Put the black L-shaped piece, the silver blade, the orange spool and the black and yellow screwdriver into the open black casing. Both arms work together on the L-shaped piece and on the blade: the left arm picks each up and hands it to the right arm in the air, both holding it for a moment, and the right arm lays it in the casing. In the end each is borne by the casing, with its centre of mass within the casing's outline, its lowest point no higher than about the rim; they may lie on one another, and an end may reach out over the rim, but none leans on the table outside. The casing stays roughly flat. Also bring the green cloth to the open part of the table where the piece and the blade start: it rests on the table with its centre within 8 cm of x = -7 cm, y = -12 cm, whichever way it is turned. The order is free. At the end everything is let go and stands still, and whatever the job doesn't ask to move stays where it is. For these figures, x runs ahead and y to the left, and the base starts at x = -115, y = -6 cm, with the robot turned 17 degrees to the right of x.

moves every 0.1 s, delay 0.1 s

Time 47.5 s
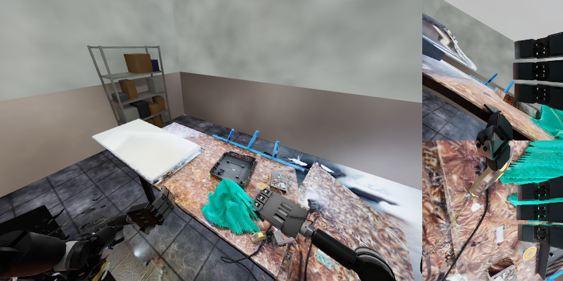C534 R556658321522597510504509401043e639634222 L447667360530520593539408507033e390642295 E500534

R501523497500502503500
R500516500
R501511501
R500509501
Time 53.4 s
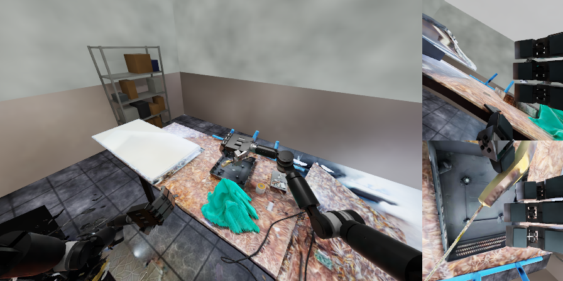C534 R528644411516598514531508405013e595628311 L447667360530520593539408507033e389642295 E500534

R484520520500498501500
R491527509
R496530502
R498524500
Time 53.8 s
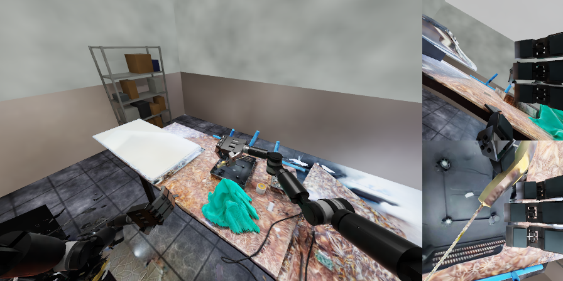C534 R524655416516598515533509406013e589622315 L447667360530520593539408507033e390642295 E500534

R498515499
R499507499
hold
hold
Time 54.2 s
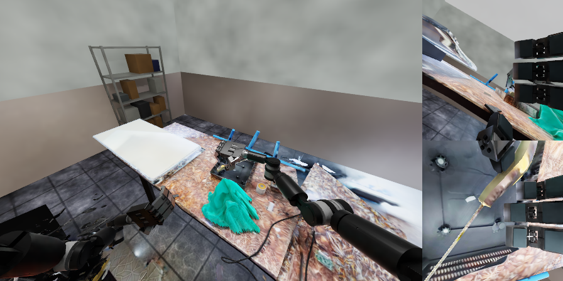C534 R523660416515598513533508406013e588622315 L447667360530520593539408507033e390642295 E500534

hold
R500504500
R500507500
R500509500
R500511499
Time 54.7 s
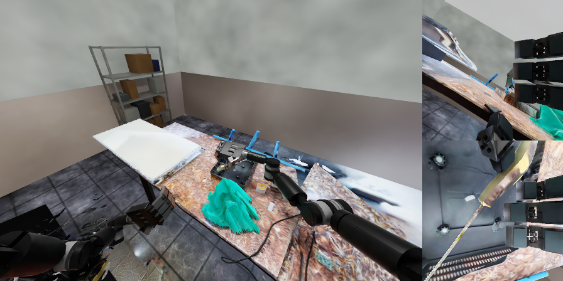C534 R524661416515598514533509406013e588622315 L447667360530520593539408507033e390642295 E500534

R500510499
R500508500
R500504500
hold
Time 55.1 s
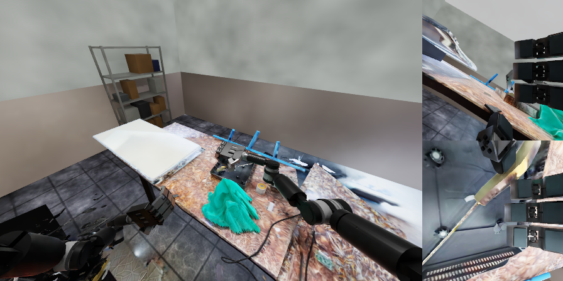C534 R523663417514598515533509406013e588621316 L447667360530520593539408507033e390642295 E500534

hold
hold
R500501500500500500540
R500501500500500500540
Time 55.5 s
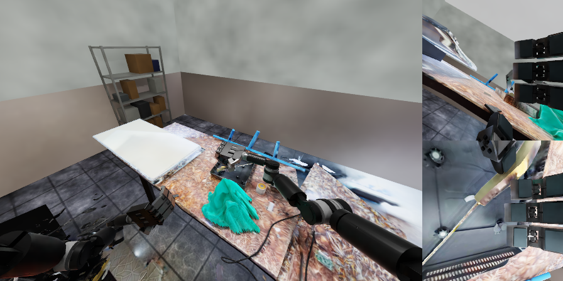C534 R524663417515598515533510406039e588621316 L447667360530520593539408507033e390642295 E500534

R500500499500500500522
R500499500500500500507
hold
hold
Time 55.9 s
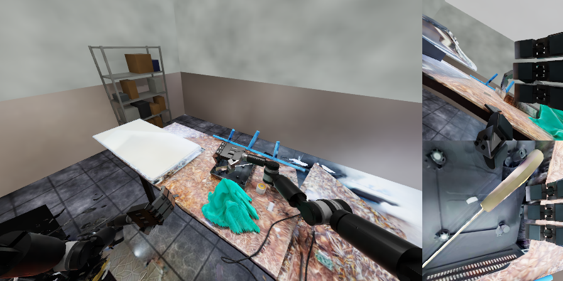C534 R524664416515598514533509406059e588621315 L447667360530520593539408507033e390642295 E500534

hold
hold
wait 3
R500492500
R500485500
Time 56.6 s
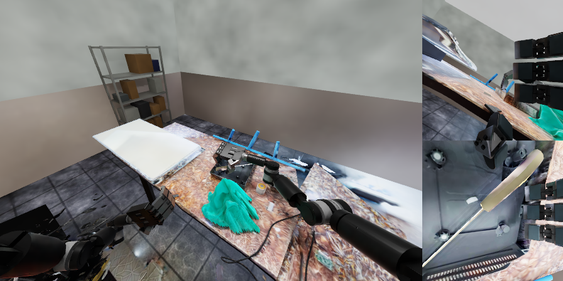C534 R523664415515598513533507406060e588622315 L447667360530520593539408507033e390642295 E500534

R502472499
R503462498500501499500
R514469491501505497500
R524479483502508495500
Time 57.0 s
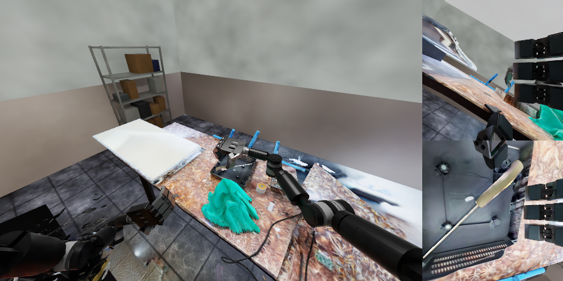C534 R525649414515598513530508405060e592626312 L447667360530520593539408507033e390642295 E500534

R538491472502513492500
R547497465501516490500
R552500463502517488500
R553500463502517488500
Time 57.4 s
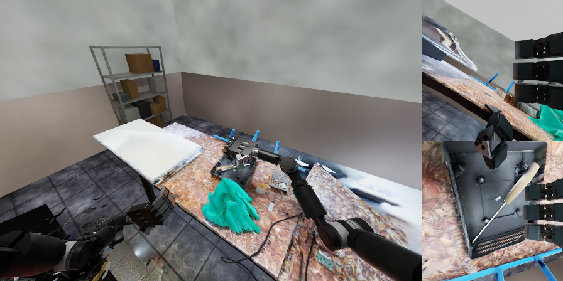C534 R542646400528596508510506401060e604637299 L447667360530520593539408507033e390642295 E500534

R553500463502517488500e522517466
R552499462501518489500e516515467
R546499466501516490500
R540500470501514492500
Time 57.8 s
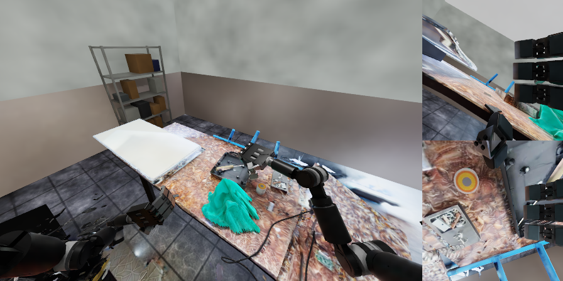C534 R562645384543590501486508401060e610644286 L447667360530520593539408507033e390642295 E500534

R529505478501510494500
R520508485500506496500
R509511493500503498500
R503512498
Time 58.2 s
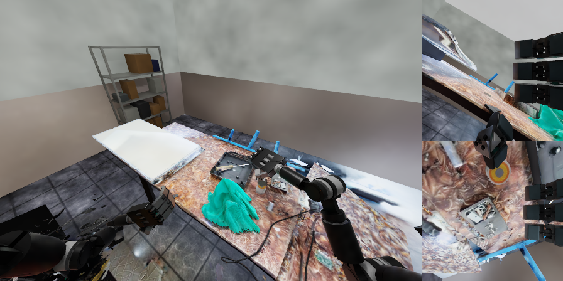C534 R571648377549587497476510403060e612646278 L447667360530520593539408507033e390642295 E500534

R500507500
R500502500
hold
hold
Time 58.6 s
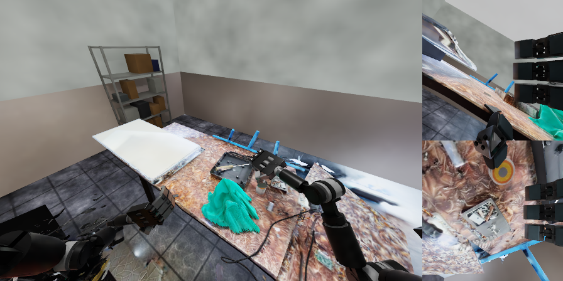C534 R570649377549587497476510403060e612647276 L447667360530520593539408507033e390642295 E500534

R501506499500500500517
R502512497500500500517
R502521497499500500505
R502527498
R501523499
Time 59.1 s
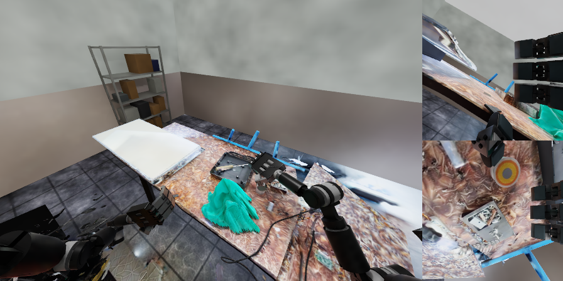C534 R571657377549587497476510403077e614648272 L447667360530520593539408507033e390642295 E500534

R500517499
R500512500
R500509500
R500504500
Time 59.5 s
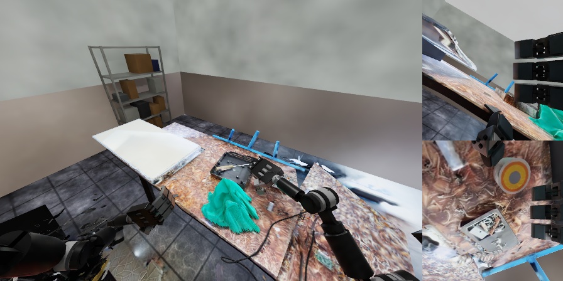C534 R571662377548587497476509403077e616648269 L447667360530520593539408507033e390642295 E500534

hold
hold
hold
R502502499500500500460
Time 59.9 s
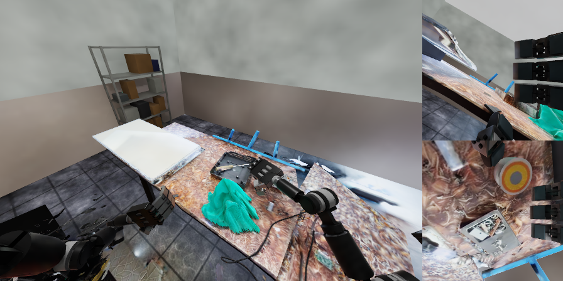C534 R571663376548587497476509403077e616648268 L447667360530520593539408507033e390642295 E500534

R503504499500500500460
R502503500
hold
hold
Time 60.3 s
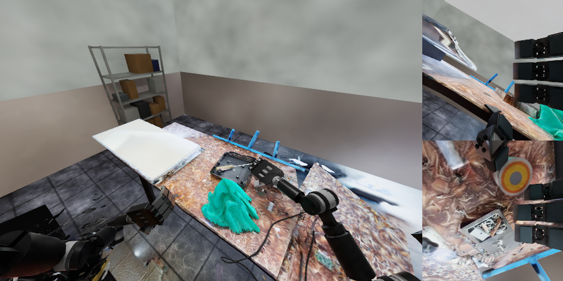C534 R572663377548587497476510403037e617648268 L447667360530520593539408507033e390642295 E500534

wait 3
R500492500
R500485500
R499474500
R499464502
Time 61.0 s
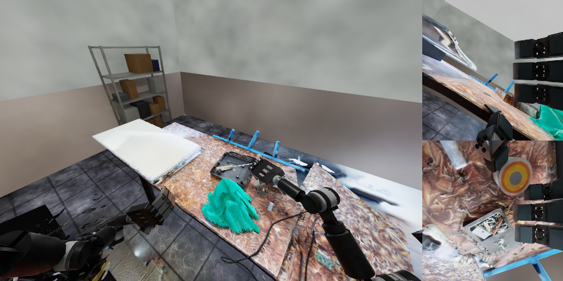C534 R572659376549587495476508403037e616647272 L447667360530520593539408507033e390642295 E500534

R493465511501496500500
R488471519501493500500
R481482531500490501500
R476493539500486501500
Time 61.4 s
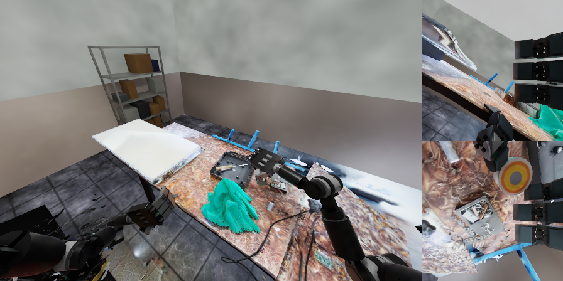C534 R567647384549587501485509402037e614644284 L447667360530520593539408507033e390642295 E500534

R474497542500485501500
R473497543500486501500
R474500541500487501500
R475504539500487501500
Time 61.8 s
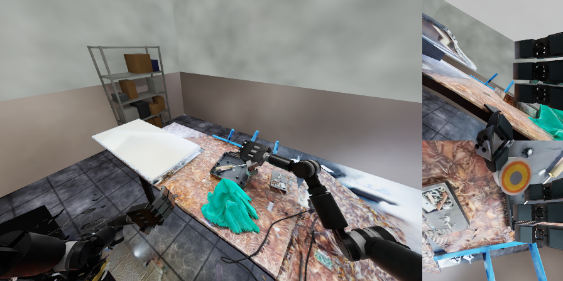C534 R557648401548587512507509401037e613637299 L447667360530520593539408507033e390642295 E500534

R482514526500491501500
R489522514499495502500
R495526505
R498526500
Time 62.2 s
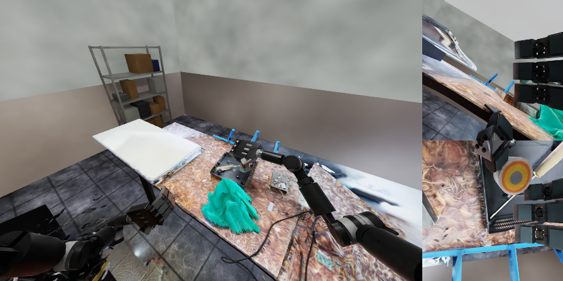C534 R552656410546587516516509402037e611634305 L447667360530520593539408507033e390642295 E500534

R499520499
R499514499
R499506500e504500499
Re505499501
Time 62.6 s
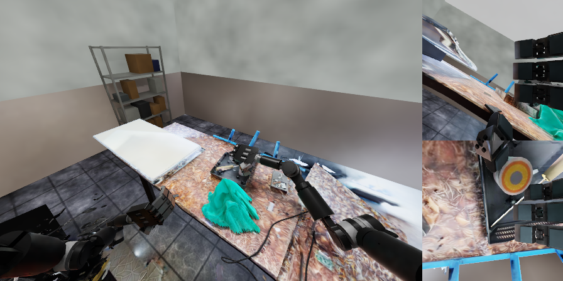C534 R552662409546587516516509402037e611635303 L447667360530520593539408507033e390642295 E500534

hold
hold
hold
Re500503500 Le501506493
Re501505501 Le502511490
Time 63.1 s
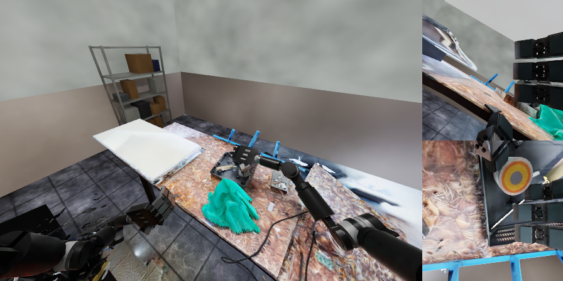C534 R552662409546588515516509402037e611636303 L447666360531520593540408506033e390643295 E500534

Re501506501 Le502513489
Re501506501 Le503512490
Re501506502 Le503512489
Re501507502 L500498500e503515487
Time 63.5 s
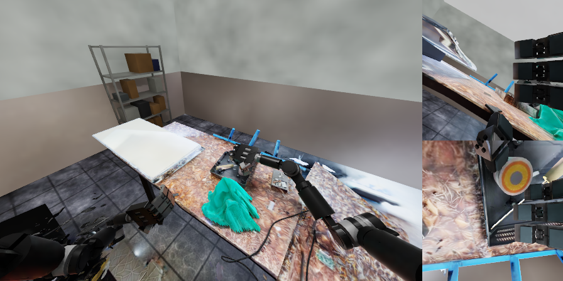C534 R550660415545588517519509402037e613635310 L447664364529520594540408507033e391644295 E500534

Re501507502 Le503514488
Re501506502 L500498500e503512490
R500498500e501506503 L500496500e504513489
Re501507502 L500498500e503513490
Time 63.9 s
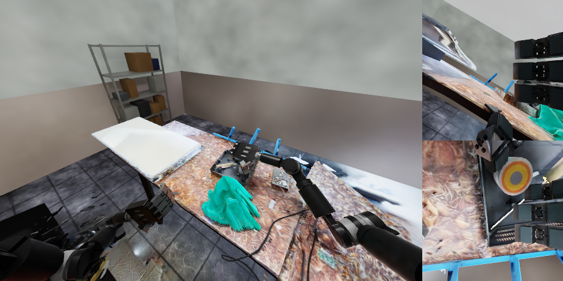C533 R549652416545587517518509402037e611629312 L446656365529519594539408507033e391640293 E500534

R500497500e501506503 L500497500e503512490
R500498500e500506503 L500498500e503512491
R500497500e500506503 L500497500e504512491
Re501507503 L500498500e504512492
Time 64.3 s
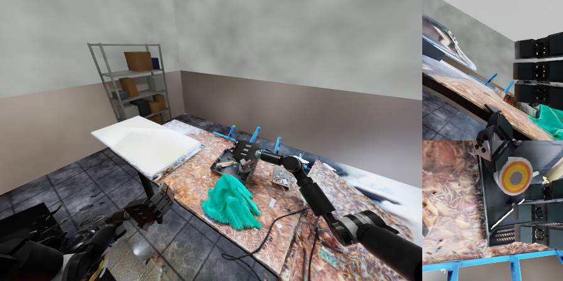C534 R552655412545587517519509402037e614634309 L448659361528519594539408507033e394647287 E500534

R500497499e501506503 L500496500e503512491
Re500507503 L500498499e503512492
R500497500e500506504 L500497499e504511493
Re500506504 L499498500e503511494
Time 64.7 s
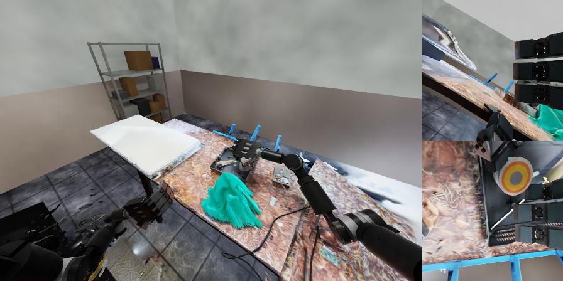C534 R552646414545587517519510402037e615628312 L449650363528519594539408507033e396642287 E500534

R500497500e500506504 L500497500e503511494
Re500506503 L500498500e503511494
R500497500e500506504 L500497500e504511494
Re500506503 L499498500e503511494
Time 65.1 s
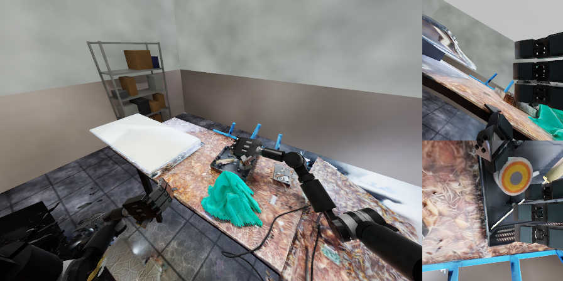C533 R555647414545587518520509402037e618631314 L452652361527519594539408507033e401647283 E500534

R500497500e500506504 L500497499e503511494
Re500506503 L500498500e504511495
R500497500e500504503 L500497500e503508496
Re500503502 L500498500e502506496
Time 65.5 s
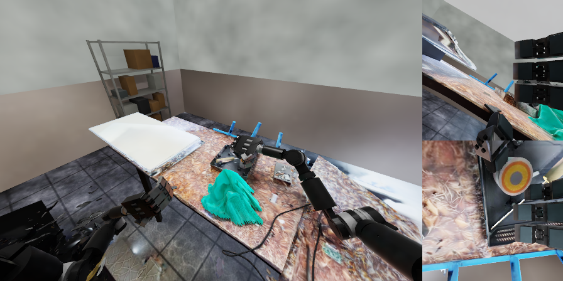C534 R554641413545587517519510402037e617627313 L451646362528519594539408507033e399644284 E500534

R500497500e500502502 L500497499e502504497
R500497500e500502502 L500497500e502505497
R500498500e501503502 L500498500e502506497
Re501503501 Le502505498
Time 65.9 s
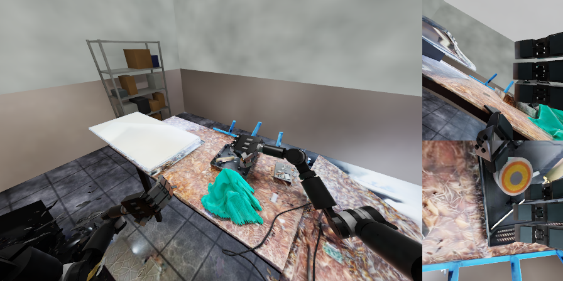C534 R554640413545587517519509402037e617627314 L451644362528519594539408507033e400644283 E500534

Re500502501 Le502504498
Re500503501 Le501505498
Re500503502 Le501506497
Re501503501 Le501505498
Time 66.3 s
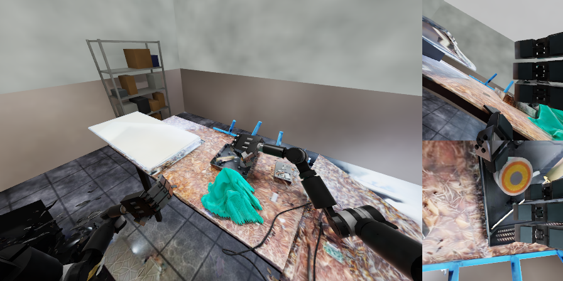C534 R551642413546587517519509402037e613629315 L447646361528519594539408507033e397647282 E500534

Re500502501 Le502504498
Re500503501 Le502505498
Re500504502 Le502506498
Re500503501 Le501505498
